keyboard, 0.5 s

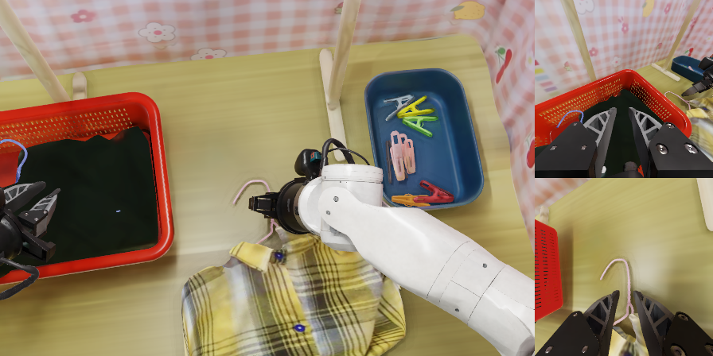R 11 1015 333, -38 88 29, 92 38 6, 24. L -304 864 307, 38 58 72, 89 -2 -45, 20. Camera 1057, 0 93 36, 100 0 0

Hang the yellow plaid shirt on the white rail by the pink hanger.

R> a6 f18 w5 L> x1
